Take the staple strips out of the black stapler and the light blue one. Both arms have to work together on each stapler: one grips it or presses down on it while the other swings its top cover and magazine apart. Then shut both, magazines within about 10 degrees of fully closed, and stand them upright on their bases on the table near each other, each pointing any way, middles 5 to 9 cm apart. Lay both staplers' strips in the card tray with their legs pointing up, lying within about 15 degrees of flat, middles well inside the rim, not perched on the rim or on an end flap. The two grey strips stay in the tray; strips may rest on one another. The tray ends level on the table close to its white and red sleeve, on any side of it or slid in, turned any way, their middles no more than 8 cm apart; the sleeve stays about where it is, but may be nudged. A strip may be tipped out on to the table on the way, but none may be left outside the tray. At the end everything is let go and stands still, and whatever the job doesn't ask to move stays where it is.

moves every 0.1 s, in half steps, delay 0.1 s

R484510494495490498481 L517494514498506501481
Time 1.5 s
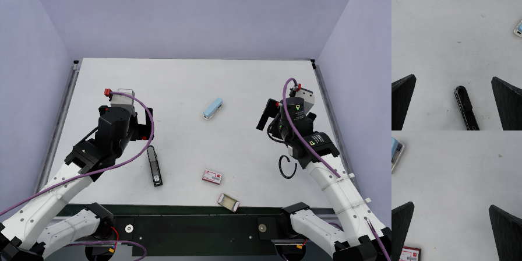C559 R568681362511558580594519473095 L456677363512542590599496489094

R467520488491482495481 L534488529495510504481
R439540474483464490486 L573478558492520506486
R411556462476446484500 L603458581492530508500
R400568446471434480500 L626454598496536506500
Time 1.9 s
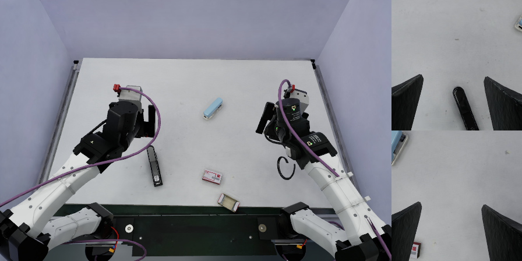C559 R563684361505561579597517481076 L461679368513548587599499486076

R397572434471430478500 L636464602494542507500
R405572422471428478500 L641486598494544507500
R410570415470426476500 L644498599493544505500
R421568410472426475500 L640518591495544504500
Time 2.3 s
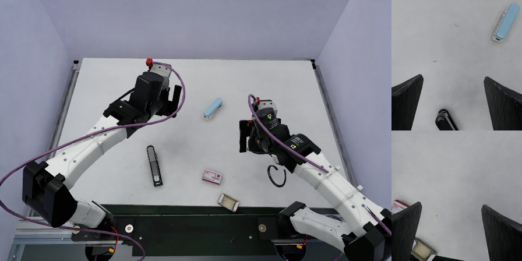C559 R547694351485573567599507514076 L480679385524555580595502470076

R427566403474424474500 L639530588495544504500
R439566396474424474500 L636546580495544502500
R447566390474424474500 L635554579496544502500
R457564388476424475500 L629568570496544500500
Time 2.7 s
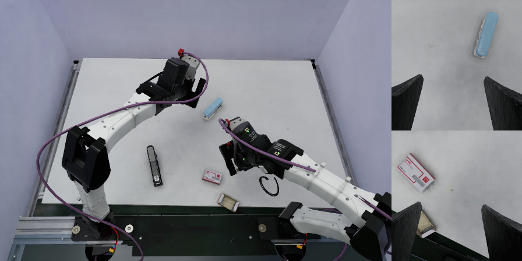C559 R535704337472583549587500550076 L499689400535562570588503453076

R467566384476424475500 L624578564497542499500
R479564391479430477500 L609578550499538498500
R487562401480436478500 L599574542501534497500
R496554432485454485500 L573546527504528494500
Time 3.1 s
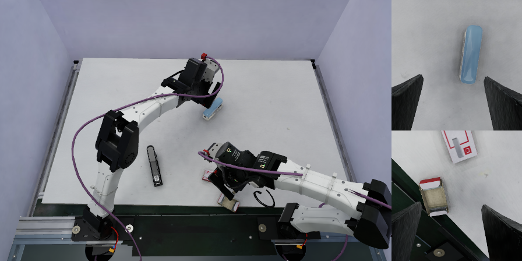C559 R530713320468591527563499578076 L514708409544568559579501439076

R500548456491470489500 L558518523509520492500
R499530478496484495500 L540486515511514491500
R493514490498490501500 L533464516514510487500
R489504496501492502500 L531462515512508488500
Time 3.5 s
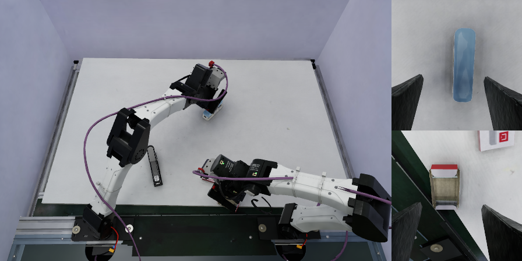C559 R531720314472594518551499586076 L518718411547570554575500434076

R492500497501494502500 L527466512511508491500
R494502496 L526468510509506492500
R496502495 L524468509509506492500
R496502495 L525468511509506492500
R496502495 L525468511509506492500
R496502495 L524470509509506492500
R496502495 L524468509509506492500
R496502495 L524470509509506492500
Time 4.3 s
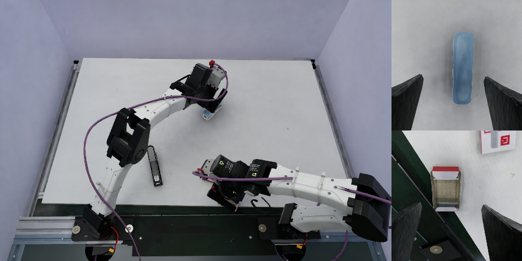C559 R530720314471594518550499586076 L519717411548569554575500433076

R497502497 L524470509509506492500
L524470509509506492500
L524470509509506492500
L523470507508506492500
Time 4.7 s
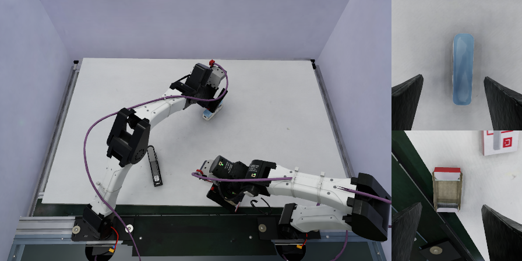C559 R530720313470594518549499587076 L519717412548568555575500433076

L523472507508506494500
L523472507508506494500
L523472507508506492500
L523472507508506492500
L523472507508506494500
L523472507508506494500
L523472507508506494500
L523472507508506494500
R501512493 L535472506511508491500
R499524487500502500500 L548478505514508487500
R501544487 L547506508512508488500
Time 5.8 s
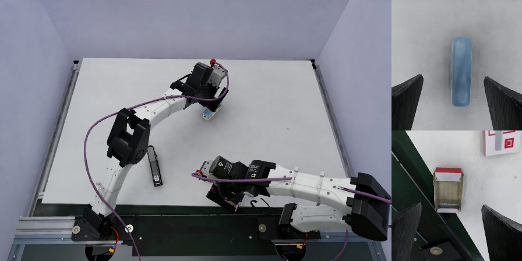C559 R530721313470594517548499588076 L521715412550566556574501433076

R498554495 L539536509509506492500
R495548502502506504500 L524554509506504493500
R490536507502508505500 L510562509
R484516509503506507500 L503548503
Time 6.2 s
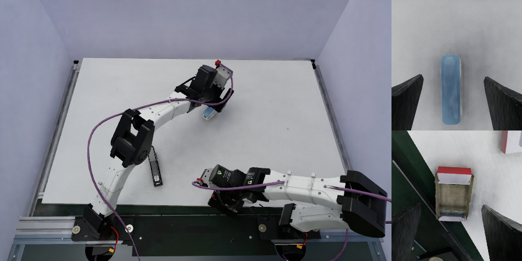C559 R531730310473595515547500588076 L527717413554561557572501431076

R484504509503506507500 L503528503
R489498509502506505500 L490528498496498502500
R493498505502506504500 L478540490492494506500
R497498503501506502500 L475542489490494507500
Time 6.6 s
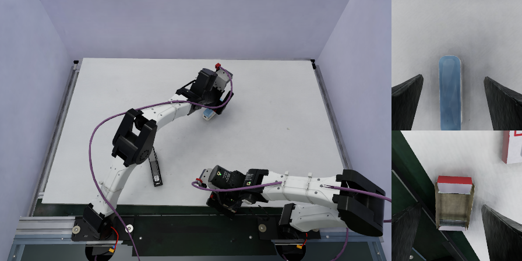C559 R529731311470594516547500588076 L527720414555561558572501431076

R499500503 L479538492492494506500
R501500502 L483526496493496505500
L485522496495496504500
L485522496495496504500
